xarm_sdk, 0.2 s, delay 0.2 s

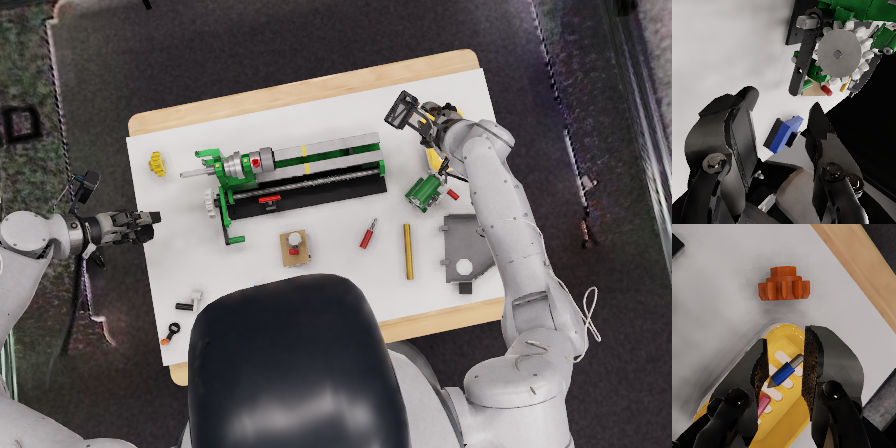R 519 -315 83, 56 17 -81, 66 -68 32, 22. L 414 264 109, 10 -76 -64, 23 -61 76, 28. Camera 155 -49 1361, 14 -3 -99, -20 -98 0
right.set_servo_cartesian([519.1, -315.4, 82.7, 158.5, -29.6, 55.5])
right.set_gripper_position(152)
left.set_servo_cartesian([413.7, 263.8, 109.1, 130.3, 6.8, 13.2])
left.set_gripper_position(197)

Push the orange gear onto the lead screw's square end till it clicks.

right.set_servo_cartesian([526.1, -310.7, 70.4, 158.7, -29.5, 55.6])
right.set_gripper_position(147)
left.set_servo_cartesian([413.5, 263.8, 109.1, 130.3, 6.8, 13.1])
left.set_gripper_position(199)
